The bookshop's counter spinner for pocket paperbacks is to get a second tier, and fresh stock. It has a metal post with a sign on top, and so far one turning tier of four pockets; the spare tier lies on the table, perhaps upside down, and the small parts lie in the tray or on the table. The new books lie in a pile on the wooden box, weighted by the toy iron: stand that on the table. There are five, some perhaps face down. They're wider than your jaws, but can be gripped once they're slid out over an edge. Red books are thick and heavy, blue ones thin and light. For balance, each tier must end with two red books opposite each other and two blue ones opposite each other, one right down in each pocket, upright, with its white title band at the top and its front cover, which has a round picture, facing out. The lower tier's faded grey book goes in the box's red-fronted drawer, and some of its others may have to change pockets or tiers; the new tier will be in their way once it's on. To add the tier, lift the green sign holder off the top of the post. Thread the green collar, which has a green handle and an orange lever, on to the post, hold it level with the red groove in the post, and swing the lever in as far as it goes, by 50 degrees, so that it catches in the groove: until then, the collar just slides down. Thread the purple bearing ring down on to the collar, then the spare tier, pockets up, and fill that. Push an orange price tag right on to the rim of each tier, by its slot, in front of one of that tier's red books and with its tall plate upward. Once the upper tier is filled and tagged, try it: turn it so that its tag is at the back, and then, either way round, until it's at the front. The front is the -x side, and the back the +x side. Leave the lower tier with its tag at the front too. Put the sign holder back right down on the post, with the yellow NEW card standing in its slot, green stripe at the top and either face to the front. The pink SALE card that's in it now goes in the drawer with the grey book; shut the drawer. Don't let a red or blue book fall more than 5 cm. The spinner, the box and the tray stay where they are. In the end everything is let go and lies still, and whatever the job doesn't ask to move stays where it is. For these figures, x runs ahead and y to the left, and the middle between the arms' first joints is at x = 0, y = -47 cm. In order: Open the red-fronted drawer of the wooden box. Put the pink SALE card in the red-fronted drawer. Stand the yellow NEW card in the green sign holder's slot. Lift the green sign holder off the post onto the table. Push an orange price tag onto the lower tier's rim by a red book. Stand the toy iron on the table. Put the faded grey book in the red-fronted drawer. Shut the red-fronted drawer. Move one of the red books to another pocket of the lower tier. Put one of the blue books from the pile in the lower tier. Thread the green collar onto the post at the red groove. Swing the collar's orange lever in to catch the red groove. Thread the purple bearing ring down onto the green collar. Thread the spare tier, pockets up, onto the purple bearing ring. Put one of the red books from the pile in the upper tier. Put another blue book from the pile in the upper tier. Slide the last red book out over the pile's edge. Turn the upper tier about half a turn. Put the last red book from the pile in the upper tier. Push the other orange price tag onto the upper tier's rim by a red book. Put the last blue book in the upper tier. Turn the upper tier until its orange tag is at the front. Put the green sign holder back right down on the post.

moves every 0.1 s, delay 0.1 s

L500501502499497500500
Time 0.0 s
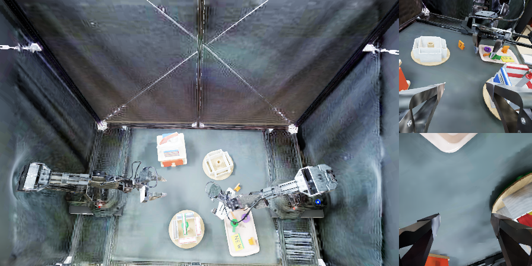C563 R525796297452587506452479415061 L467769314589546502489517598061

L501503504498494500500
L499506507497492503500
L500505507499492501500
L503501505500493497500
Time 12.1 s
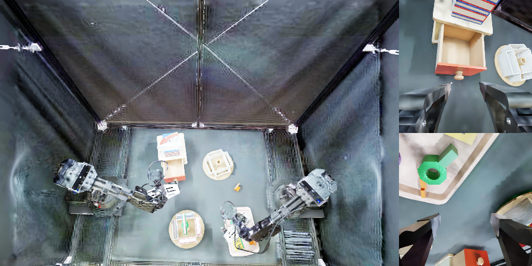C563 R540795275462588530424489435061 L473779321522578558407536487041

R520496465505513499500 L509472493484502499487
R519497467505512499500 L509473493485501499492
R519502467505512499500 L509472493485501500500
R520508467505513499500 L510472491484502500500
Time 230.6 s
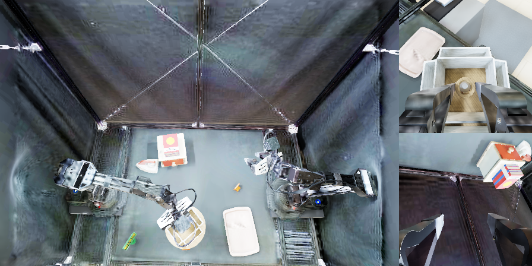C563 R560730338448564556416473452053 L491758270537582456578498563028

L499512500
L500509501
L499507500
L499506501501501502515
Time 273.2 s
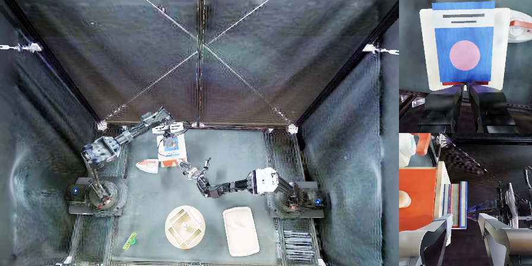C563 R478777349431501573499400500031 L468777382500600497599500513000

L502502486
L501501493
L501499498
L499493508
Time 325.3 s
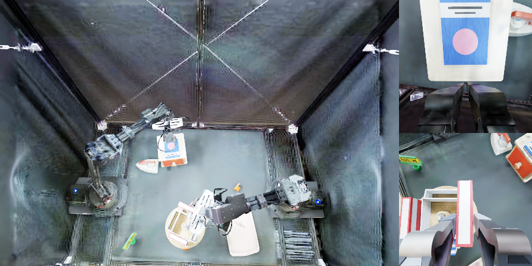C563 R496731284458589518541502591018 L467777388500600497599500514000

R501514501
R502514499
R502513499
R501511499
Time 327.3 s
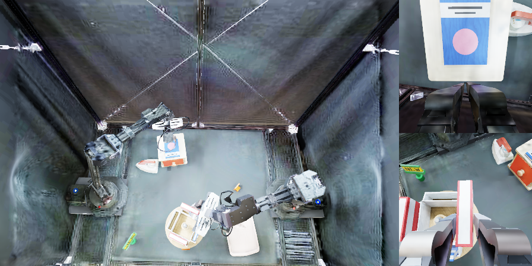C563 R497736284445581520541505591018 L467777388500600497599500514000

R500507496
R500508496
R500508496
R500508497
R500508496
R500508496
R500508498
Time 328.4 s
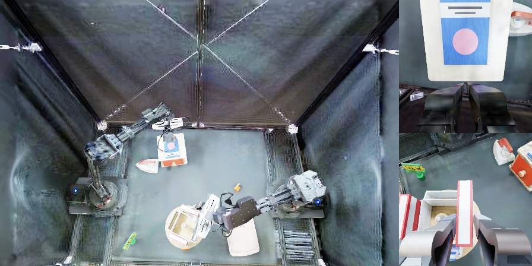C563 R497737282445581521540504592018 L467777388500600497599500514000

hold
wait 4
R500503501
R501506503500501500490
R501507503
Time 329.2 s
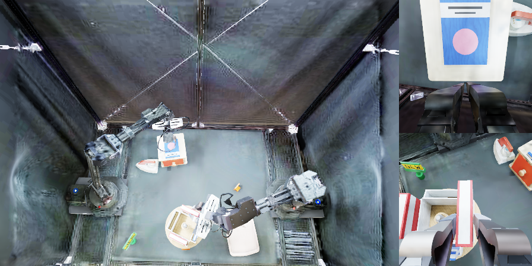C563 R497738282446581521540503592018 L467777388500600497599500514000

R500506503
R501505502
R501506502
R501508500
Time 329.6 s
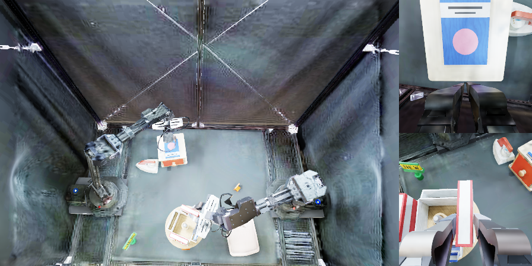C563 R497740283445580522540503592018 L467777388500600497599500514000

R500500500500500500490
hold
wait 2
R499499502
R499497502499501498490
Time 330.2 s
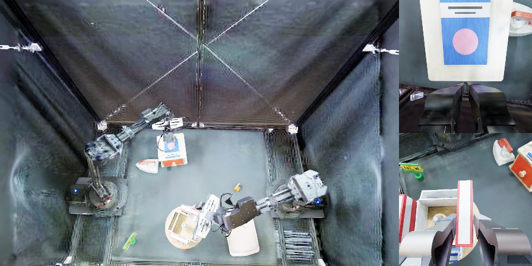C563 R497740283444580522540503592018 L467777388500600497599500514000

R499497500
R498497498
R498497497
R498498497
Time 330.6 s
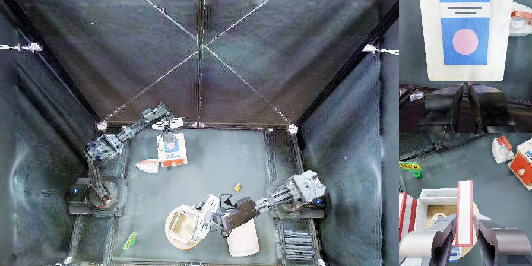C563 R497740283446581522541502591018 L467777388500600497599500514000

R498500499
R500501500
R500501501
R501502502
R502505503
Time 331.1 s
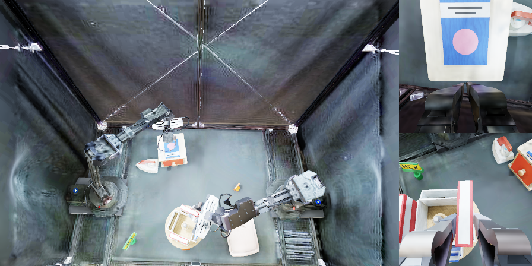C563 R497740283446581522541502591018 L467777388500600497599500514000

R502507503
R501509502
R501511501
R501511501
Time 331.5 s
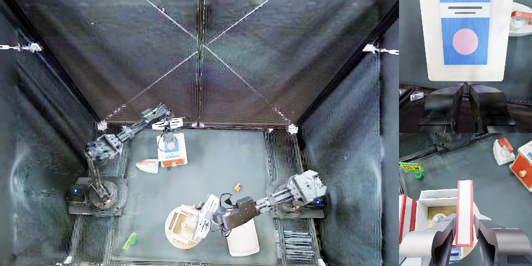C563 R497740283444580521540503592018 L467777388500600497599500514000

R501511501
R501511501
R501511501
R501511501
R501511500
R501511501
R501511501
R501511501
R501512501
R501511501
R501511501
R501511501
R501511500
R501512501
R501518502500501497490
R501522502500501497490
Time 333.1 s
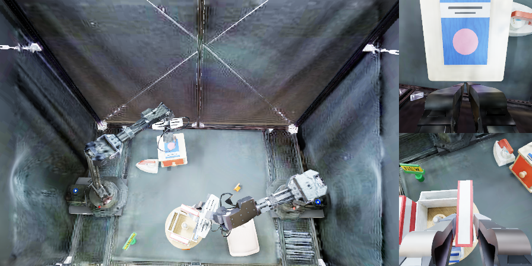C563 R497740283443579521540504592018 L467777388500600497599500514000

R502523503500501497490
R502526502499501496490
R502529500499501495490
R503531500500501494490
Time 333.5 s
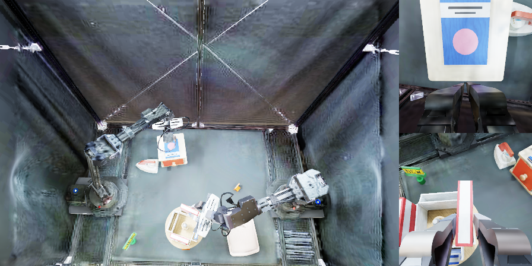C563 R497740284441578521539505592018 L467777388500600497599500514000

R504534499500502493490
R504535499499502493490
R504536499499502493490
R503537499499502493490
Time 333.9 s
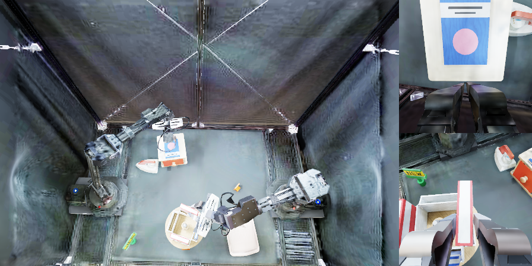C563 R496740284439576521538505592018 L467777388500600497599500514000

R504538498499502492490
R504537498499502491490
R505537498499502491515
R505537498499502491515
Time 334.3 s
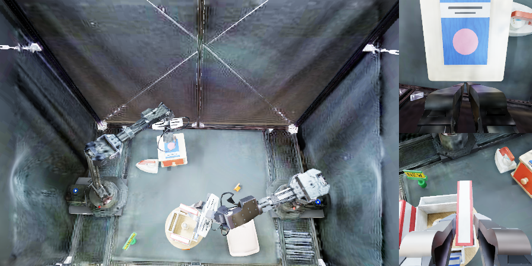C563 R496740284438575521538505592018 L467777388500600497599500514000

R504535499499502491511
R501508501
hold
R500499503
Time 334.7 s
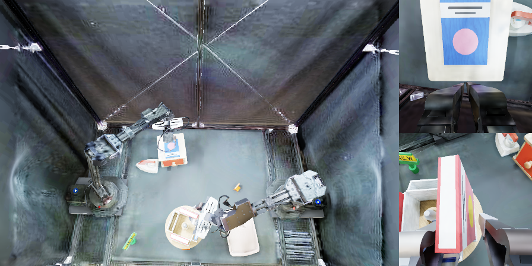C563 R497751283446581521540503592031 L467777388500600497599500514000

R500498502
R500498501
R500498501
R500498501
R500498501
R500498501
R500498501
R500498500
R500498500
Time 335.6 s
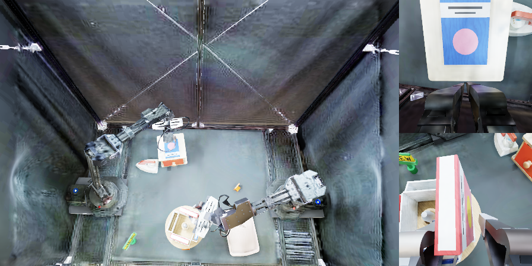C563 R497751283446581522541503591031 L467777388500600497599500514000

hold
R500498500
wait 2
R507488497 L500513498
R514478494 L501525496
R512468493502498502500 L500525494
R506462492503496505500 L500520493
R502468494507492509500 L500515490
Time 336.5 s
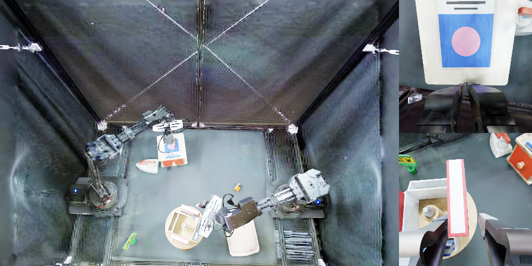C563 R501744284446581523541501591031 L467782388501600498599499514000

R501475497510489512500 L502512487
R504484500512487513500 L502508483
R506490502514486513500 L503505480
R508495506515485512500 L503502479
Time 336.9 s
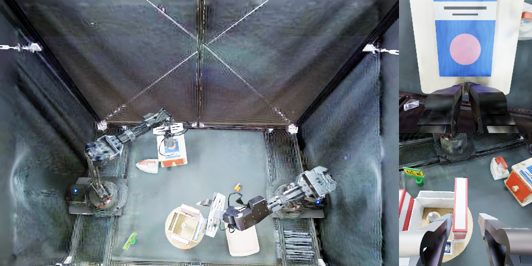C563 R502736284434571525532497595031 L467785386501600497599500515000

R509501506516484510500 L503502479
R510505507516484509500 L503502479
R510508509515484509500 L503502479
R511511510514483509500 L503503480
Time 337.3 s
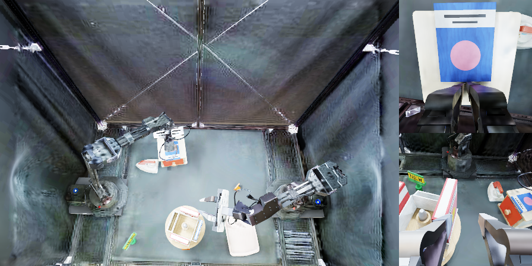C563 R505734287421557523517484597031 L468785380501600497599500515000

R512513514514482509500 L502503481
R513517515513481508524 L502502487
R515521516511480507524 L502500492499501500500
R518526518506479507513 L500495501
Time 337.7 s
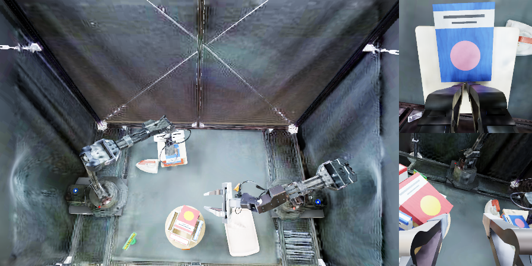C563 R511737293410542512498469595048 L469784376501600498599500515000

R520529520503480506500 L498489510
R514524513501486503500 L499490510
R513524510500487502500 L498482514
R515526509500486502500 L497474517
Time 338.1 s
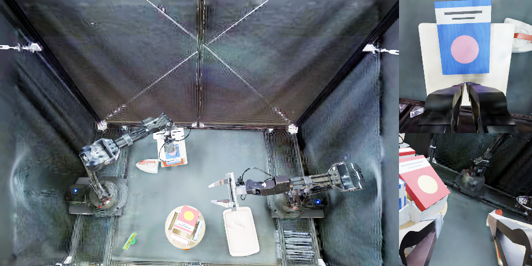C563 R517743300406534494482465592055 L468780378501600497599500514000

R515527514499487502500 L497472517
R516530516503485501500 L498485511
R518533516506482501500 L500497505
R513527511505487499500 L501503501
